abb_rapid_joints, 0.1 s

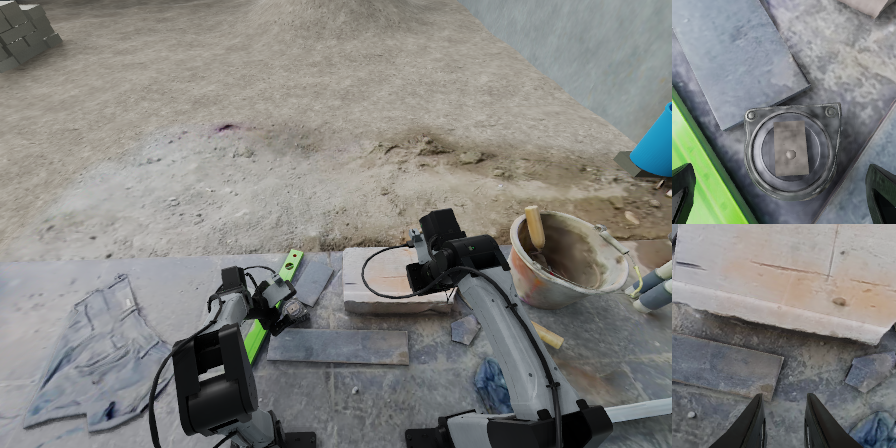R joints 10 82 91 -79 0 0, 293 -152 258, 33 6 -94, 18 -98 0, 24. L joints 17 95 53 -33 37 68, 333 203 66, 37 -51 -78, -82 -57 -2, 98. Camera -46 44 868, 66 0 -75, -2 -100 -2
T_ROB_R: MoveAbsJ [9.8,82.0,91.0,-79.3,0.1,0.0], vmax, fine, tool0;
T_ROB_R: g_MoveTo 24.2;
T_ROB_L: MoveAbsJ [16.8,95.2,52.7,-32.8,36.7,68.1], vmax, fine, tool0;
T_ROB_L: g_MoveTo 97.8;

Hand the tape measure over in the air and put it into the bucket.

T_ROB_R: g_MoveTo 24.3;
T_ROB_L: MoveAbsJ [14.8,99.5,50.5,-27.4,36.3,66.2], vmax, fine, tool0;
T_ROB_L: g_MoveTo 98.2;
